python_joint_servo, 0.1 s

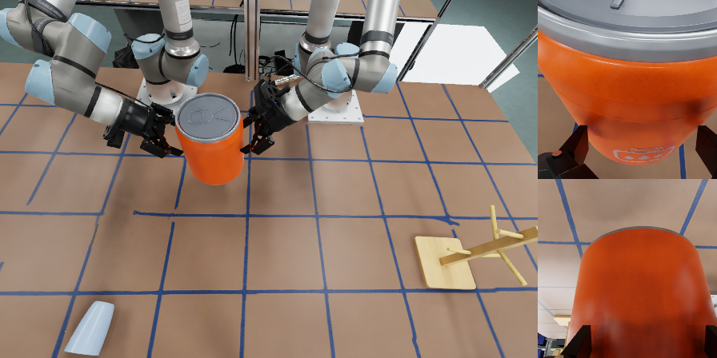R joints 71 -95 118 -89 -46 57, 425 -181 244, -5 74 -67, -100 -7 1, 89. L joints -99 -89 -124 -41 45 68, 413 -23 242, 6 -73 -68, -100 -9 0, 89. Camera 871 15 817, -49 6 -87, 1 100 6
right.servo_j([1.239, -1.666, 2.051, -1.548, -0.809, 1.001])
right.gripper.move(0.089)
left.servo_j([-1.736, -1.558, -2.166, -0.716, 0.780, 1.192])
left.gripper.move(0.089)

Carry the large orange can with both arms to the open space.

right.servo_j([1.283, -1.685, 2.075, -1.587, -0.789, 1.050])
right.gripper.move(0.088)
left.servo_j([-1.692, -1.508, -2.199, -0.779, 0.762, 1.258])
